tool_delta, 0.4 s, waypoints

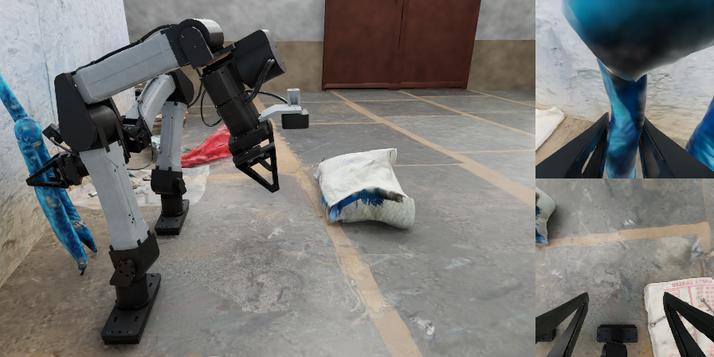R 5 238 664, 45 89 2, 2 1 -100, 98. L -504 311 839, -91 20 -36, -35 7 93, 37. Camera 554, 0 35 94, 100 0 0

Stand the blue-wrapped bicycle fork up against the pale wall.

R500500500 L500500500500499500463
